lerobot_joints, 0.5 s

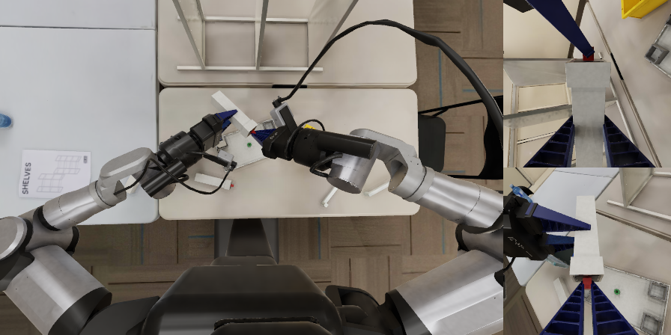R joints -95 -78 91 -119 -101 19 -69, 413 -32 294, 36 71 -61, 65 -66 -38, 11. L joints -49 68 -55 -120 26 20 129, 467 30 286, 58 -72 -38, -32 23 -92, 34. Camera 299 0 849, 2 -4 -100, 0 -100 4
{"right_j1.pos": -94.7, "right_j2.pos": -77.5, "right_j3.pos": 91.0, "right_j4.pos": -118.6, "right_j5.pos": -101.4, "right_j6.pos": 19.3, "right_j7.pos": -69.0, "right_grip.pos": 10, "left_j1.pos": -49.3, "left_j2.pos": 68.0, "left_j3.pos": -54.9, "left_j4.pos": -120.2, "left_j5.pos": 26.2, "left_j6.pos": 20.1, "left_j7.pos": 128.6, "left_grip.pos": 33}

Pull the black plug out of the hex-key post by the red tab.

{"right_j1.pos": -93.7, "right_j2.pos": -81.3, "right_j3.pos": 90.8, "right_j4.pos": -122.0, "right_j5.pos": -102.1, "right_j6.pos": 19.1, "right_j7.pos": -70.5, "right_grip.pos": 0, "left_j1.pos": -49.3, "left_j2.pos": 68.0, "left_j3.pos": -54.9, "left_j4.pos": -120.3, "left_j5.pos": 26.2, "left_j6.pos": 20.2, "left_j7.pos": 128.6, "left_grip.pos": 0}
